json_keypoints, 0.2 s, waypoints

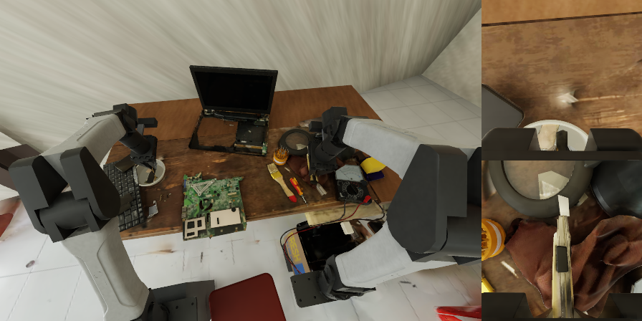R 315 -306 51, 24 -6 -97, -26 -97 0, 23. L 460 284 30, 24 -2 -97, -11 -99 0, 13. Camera 55 3 587, 56 -9 -82, -17 -99 -1
{"right": {"points": [286.0, -298.5, 167.2, 320.1, -285.3, 50.9, 309.0, -326.9, 50.9]}, "left": {"points": [431.1, 286.6, 146.7, 457.8, 267.2, 30.2, 461.6, 300.3, 30.3]}}

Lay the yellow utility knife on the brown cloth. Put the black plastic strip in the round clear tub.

{"right": {"points": [286.0, -298.5, 167.2, 322.1, -278.0, 51.0, 307.1, -334.2, 50.9]}, "left": {"points": [431.8, 286.3, 149.4, 458.0, 252.9, 33.0, 464.9, 313.9, 33.2]}}
